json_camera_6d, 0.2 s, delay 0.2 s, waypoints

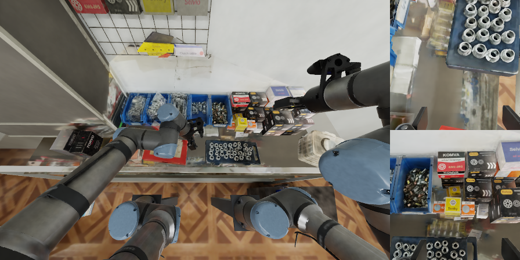R 346 -87 459, 0 -1 100, 100 0 0, 87. L 0 58 705, 33 40 86, 13 88 -46, 88. Camera 784, 1 -47 -88
{"right": {"position": [0.346, -0.087, 0.459], "rotation": [0.005, -1.000, -0.007, 1.000, 0.005, 0.004], "gripper": 0.087}, "left": {"position": [0.000, 0.058, 0.705], "rotation": [0.935, -0.260, -0.242, 0.126, 0.880, -0.458], "gripper": 0.088}}

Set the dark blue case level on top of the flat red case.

{"right": {"position": [0.346, -0.087, 0.459], "rotation": [0.005, -1.000, -0.007, 1.000, 0.005, 0.004], "gripper": 0.087}, "left": {"position": [0.031, 0.101, 0.717], "rotation": [0.944, -0.139, -0.298, -0.018, 0.883, -0.469], "gripper": 0.088}}
